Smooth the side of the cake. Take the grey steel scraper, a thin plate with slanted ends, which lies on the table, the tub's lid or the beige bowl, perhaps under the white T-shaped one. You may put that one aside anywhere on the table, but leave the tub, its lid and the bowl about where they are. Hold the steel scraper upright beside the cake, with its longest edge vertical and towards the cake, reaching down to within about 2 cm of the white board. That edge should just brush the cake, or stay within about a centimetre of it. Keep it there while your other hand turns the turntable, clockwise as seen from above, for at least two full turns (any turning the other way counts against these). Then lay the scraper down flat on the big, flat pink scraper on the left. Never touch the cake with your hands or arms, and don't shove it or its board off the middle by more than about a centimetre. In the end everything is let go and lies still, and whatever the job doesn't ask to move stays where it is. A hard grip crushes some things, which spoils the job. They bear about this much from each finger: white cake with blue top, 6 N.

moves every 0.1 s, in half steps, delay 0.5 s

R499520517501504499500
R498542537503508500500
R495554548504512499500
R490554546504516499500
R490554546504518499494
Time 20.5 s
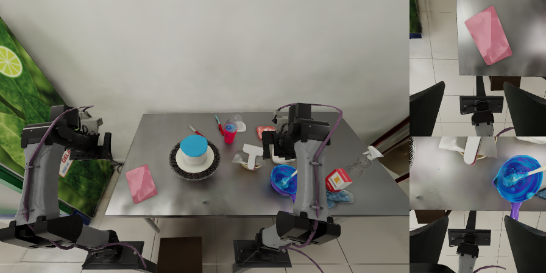C548 R568640347498588547600501501087 L392640346500587549600500500087

R493554546504518499494
R495556548503518500494
R493560549503518500500
R492562551503518500500
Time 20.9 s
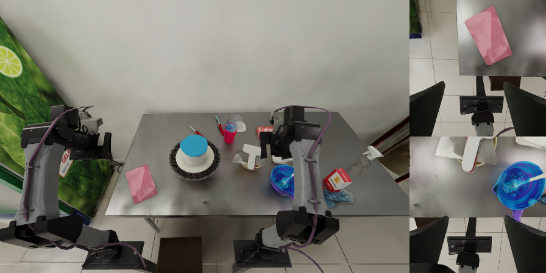C548 R568647353500588548600501499087 L392640346500587549600500500087

R492560551503518500500
R492560551501520499495
R493562552501520499495
R494562551501518499495
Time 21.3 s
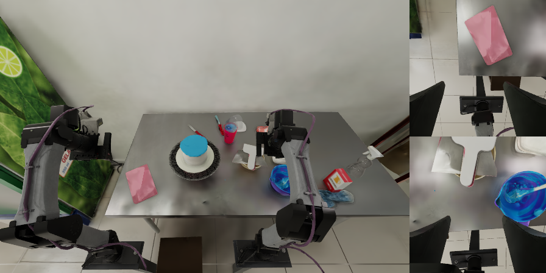C548 R568656361504586550600500492080 L392640346500587549600500500087

R494562551503518500500
R494542532503514500500
R493538528503514500500
R494532532504512499500
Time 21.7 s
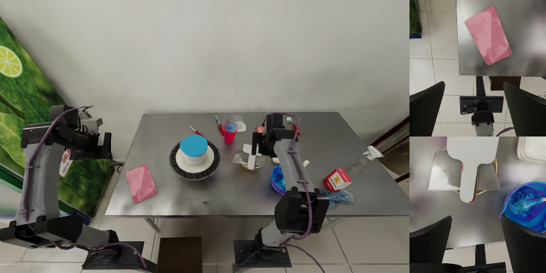C548 R567667370509585551599499484076 L392640346500587549600500500087

R492536536504512499500
R493530522501508499500
R492526518501508499500
R493520519501508499500
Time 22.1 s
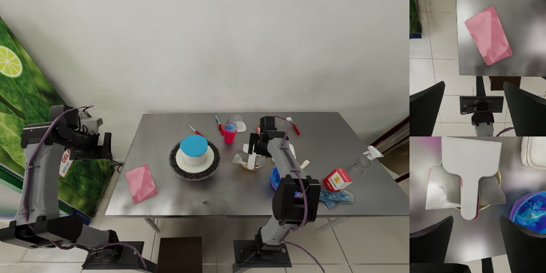C548 R567676377513585551597499477073 L392640346500587549600500500087

R493520519501508499500
R493520519503506500500
R495512521504506499500
R493512519504506499500
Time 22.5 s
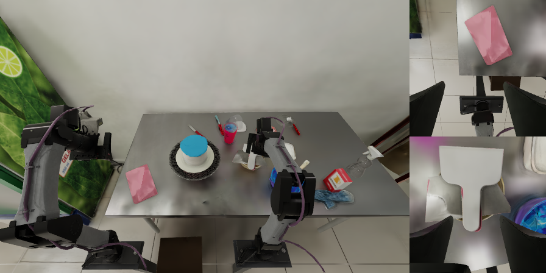C548 R566681381515584552596499473073 L392640346500587549600500500087

R492516518
R492514518
R492510512
R492506510
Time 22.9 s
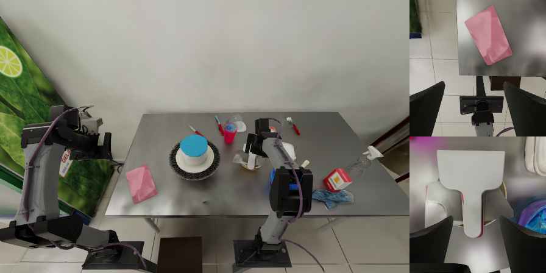C548 R566684383517584551595499470073 L392640346500587549600500500087

R494504508
R493504507
R494504508
R493504507
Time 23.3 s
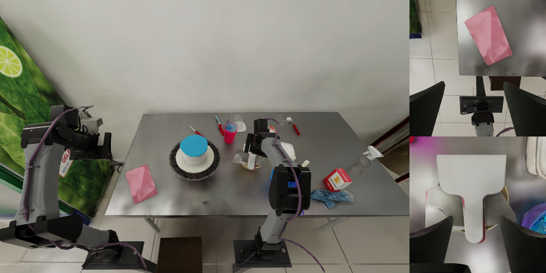C548 R566686385518584551595499469073 L392640346500587549600500500087

R494504505
R496504501
hold
hold
hold
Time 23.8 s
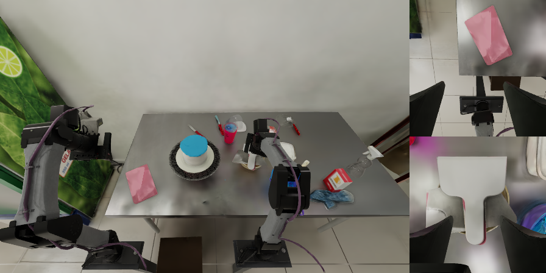C548 R566686386518583552595499468073 L392640346500587549600500500087

hold
R499514501500500500493
R499528501500500500493
R497532497
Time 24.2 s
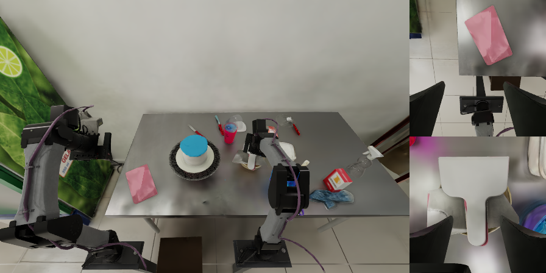C548 R566686386519583552595499468073 L392640346500587549600500500087

R499532496
R499524499
R499520499
R499518499
R500518497
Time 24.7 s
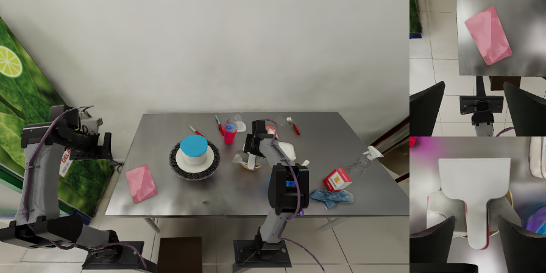C548 R565689386519583553595499468066 L392640346500587549600500500087

R501520499
R500520497
R500514497
R499512496
